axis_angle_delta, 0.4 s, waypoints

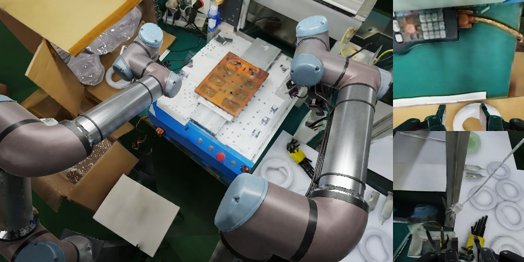R 693 -397 267, -21 -48 -85, -96 25 10, 23. L 760 306 134, 16 34 -93, -90 43 1, 49. Camera 186 -100 994, 39 11 -91, 28 -96 0

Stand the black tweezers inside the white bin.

right position: -0.1 0.2 0.6; rotation: -0.18 -0.97 0.15 0.3; gripper: 2.3
left gripper: 4.9
